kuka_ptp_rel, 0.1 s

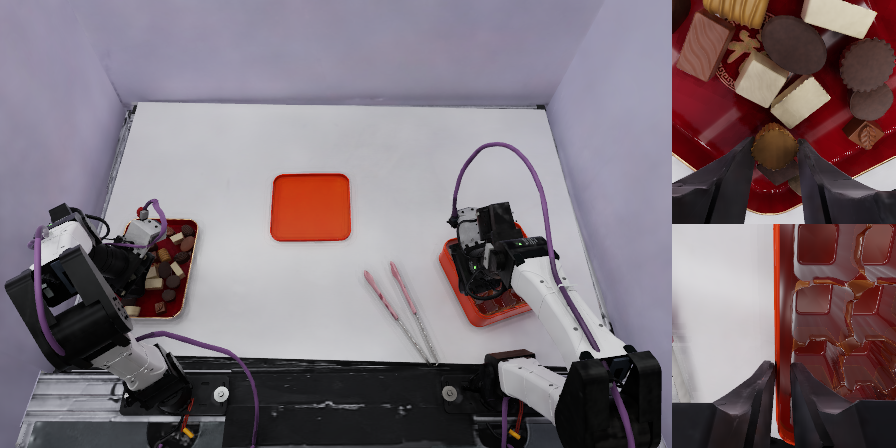R joints 7 62 38 -44 -6 -9, 201 -266 65, 36 14 -92, 32 -95 -2, 10. L joints 34 89 51 -48 21 70, 218 420 30, 24 -26 -94, -60 -80 6, 30. Camera -186 -1 951, 52 0 -86, -1 -100 0

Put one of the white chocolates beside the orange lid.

R: PTP_REL {A1 2.25, A2 -2.31, A3 -0.77, A4 -1.64, A5 1.34, A6 3.64}
R: GRIP(0.0)
L: PTP_REL {A1 -2.85, A2 -2.03, A3 1.48, A4 -2.62, A5 -0.02, A6 -1.27}
L: GRIP(18.5)
